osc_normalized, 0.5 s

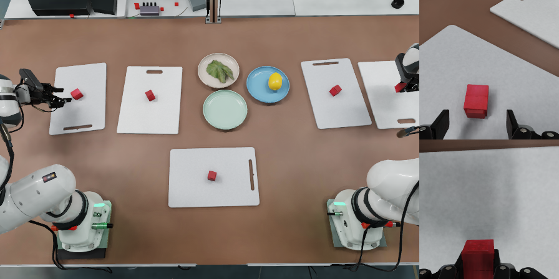R 522 -837 60, -1 -11 -99, 100 2 -1, 32. L 498 678 64, 44 -51 -74, -75 -66 0, 67. Camera -92 26 1038, 36 1 -93, -1 -100 -1

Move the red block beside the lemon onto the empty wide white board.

[-0.003, -0.037, -0.055, -0.002, 0.007, -0.013, 1.00, 0.003, 0.000, -0.008, 0.000, 0.004, 0.000, -0.52]
